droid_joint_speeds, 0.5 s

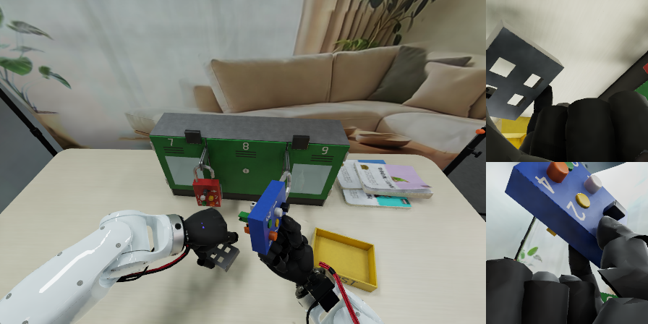R joints -92 -52 45 -97 101 -11 36, 366 -66 275, 40 3 91, -40 -89 21, 21, tips -4 -137 189, -4 -166 188, -20 -127 109, -5 -129 101, 11 -124 92. L joints 75 -54 -51 -101 69 -31 -22, 392 61 75, -20 -23 -95, 84 -55 -4, 54, tips -38 100 193, -36 166 191, -34 122 110, -15 126 105, -3 128 97. Camera 161 -12 613, 71 1 -70, 0 -100 -1

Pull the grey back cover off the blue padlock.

[0.00, 0.00, 0.00, 0.00, 0.00, 0.00, 0.00, 1.00, 0.000, 0.000, 0.000, 0.000, 0.000, 0.000, 0.000, 0.000, 0.000, 0.000, 0.000, 0.000, 0.000, 0.000, 0.000, -0.04, -0.03, 0.21, 0.01, 0.52, 0.11, 0.00, 0.89, 0.000, 0.000, 0.000, 0.000, 0.000, 0.000, 0.000, 0.000, 0.000, 0.000, 0.000, 0.000, 0.000, 0.000, 0.000]
